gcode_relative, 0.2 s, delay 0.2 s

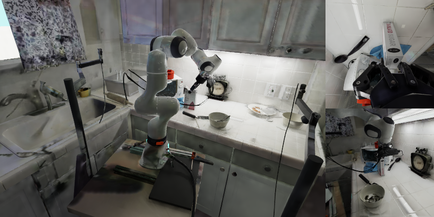R 515 -116 153, 12 54 -83, -98 21 -1, 41. Camera -877 -304 676, 86 26 -44, 29 -96 0

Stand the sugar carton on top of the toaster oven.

G91 G1 X0.3 Y0.7 Z-0.2 A0.0 B0.0 C0.0 S40.3
